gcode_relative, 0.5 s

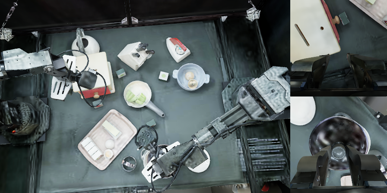R -215 -87 106, 2 -5 -100, -55 84 -5, 25. L 80 226 162, -1 0 -100, -97 25 1, 34. Camera -191 -25 909, 27 -2 -96, -9 -100 -1

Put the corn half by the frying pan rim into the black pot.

T1 G91 G1 X0.6 Y3.1 Z-1.3 A0.0 B0.3 C-0.1 S0.0
T2 G91 G1 X0.0 Y0.0 Z0.0 A0.0 B0.0 C0.0 S33.0
